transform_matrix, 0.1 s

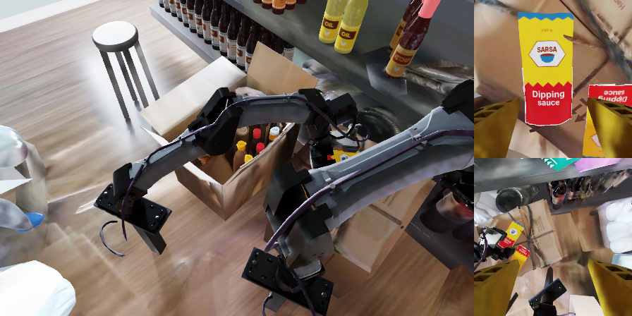R 202 -421 652, 40 -28 -87, -58 -81 0, 93. L 377 -219 370, 14 -33 -93, -92 -38 -1, 92. Camera -202 -189 1094, 53 24 -82, 42 -91 0
right matrix: 0.710 -0.583 0.395 0.202 -0.511 -0.812 -0.281 -0.421 0.485 -0.003 -0.875 0.652; gripper: 0.093
left matrix: 0.353 -0.925 0.142 0.377 -0.866 -0.380 -0.326 -0.219 0.355 -0.008 -0.935 0.370; gripper: 0.092

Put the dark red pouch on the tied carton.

right matrix: 0.711 -0.582 0.395 0.202 -0.511 -0.813 -0.280 -0.421 0.484 -0.003 -0.875 0.652
left matrix: 0.357 -0.921 0.156 0.358 -0.871 -0.389 -0.302 -0.193 0.338 -0.028 -0.941 0.440; gripper: 0.087
